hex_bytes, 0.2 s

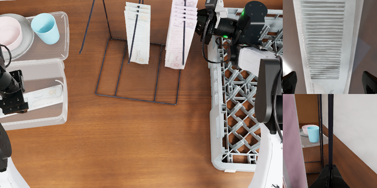R 123 719 518, -95 0 31, 30 -3 95, 4. L -363 862 320, 1 100 1, -29 -1 96, 76. Camera 892, 0 93 37, 100 0 0

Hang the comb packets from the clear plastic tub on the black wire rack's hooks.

800800800800800800FFF80A80184580080080032E
